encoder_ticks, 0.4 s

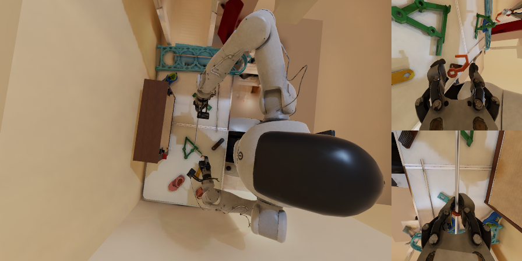R joints 54 -46 -86 -118 -31 -21 2, 322 -235 199, 7 41 -91, 100 2 9, 7. L joints 107 -77 -89 -111 27 -16 -70, 246 94 124, 20 -80 -56, -24 -60 77, 52. Camera 323 -55 1189, 1 -4 -100, -99 -12 0
2666,1525,1070,703,1695,1814,2073,7,3270,1170,1037,780,2351,1864,1246,52

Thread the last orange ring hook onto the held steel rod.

2666,1525,1070,703,1695,1814,2073,0,3228,1154,1028,840,2212,1975,1231,47
